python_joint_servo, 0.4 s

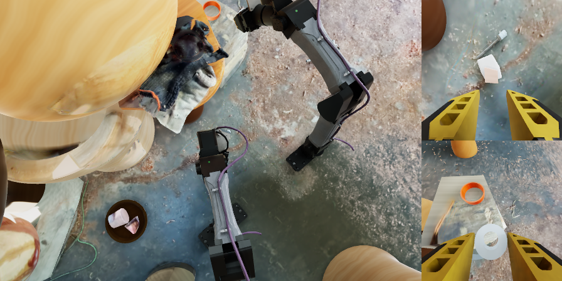R joints -5 109 112 -51 -1 -3, 503 -277 269, 67 -5 -74, -5 -100 3, 45. L joints -29 81 52 -47 8 29, 231 76 83, 14 -23 -96, -86 -51 0, 38. Camera 174 145 994, 11 -9 -99, -64 -77 0
right.servo_j([-0.090, 1.897, 1.962, -0.898, -0.009, -0.058])
right.gripper.move(0.045)
left.servo_j([-0.503, 1.409, 0.901, -0.826, 0.135, 0.508])
left.gripper.move(0.038)

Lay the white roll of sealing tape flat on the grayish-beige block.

right.servo_j([-0.064, 2.019, 2.073, -0.886, -0.019, -0.066])
right.gripper.move(0.032)
left.servo_j([-0.516, 1.403, 0.892, -0.790, 0.101, 0.462])
